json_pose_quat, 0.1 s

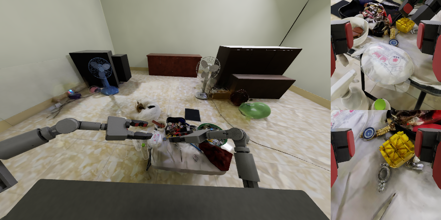R 627 -77 69, 41 61 -68, 59 -75 -30, 106. L 615 155 173, 37 -79 -50, -92 -40 -4, 106. Base. Camera 133 3 760, 79 2 -62, 3 -100 1
{"right": {"position": [0.627, -0.077, 0.069], "rotation": [0.258, -0.882, -0.246, -0.307], "gripper": 0.106}, "left": {"position": [0.615, 0.155, 0.173], "rotation": [0.258, 0.719, -0.483, 0.429], "gripper": 0.106}, "base": [0.000, 0.000, 0.000]}

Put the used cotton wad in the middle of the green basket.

{"right": {"position": [0.632, -0.075, 0.059], "rotation": [0.258, -0.881, -0.248, -0.311]}}
